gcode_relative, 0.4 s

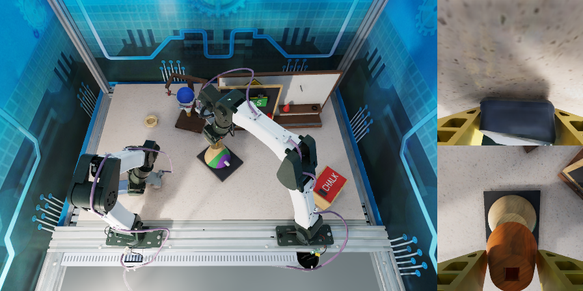R 327 7 191, 19 18 -96, 69 -73 0, 41. L 200 350 17, -7 49 -87, -99 -16 -2, 51. Camera -158 -4 961, 50 0 -87, -1 -100 -1

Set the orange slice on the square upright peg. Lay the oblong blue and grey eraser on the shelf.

T1 G91 G1 X-2.3 Y-2.1 Z-6.8 A-0.7 B0.5 C-0.2 S35.4
T2 G91 G1 X0.0 Y0.0 Z0.0 A0.0 B0.0 C0.0 S44.9
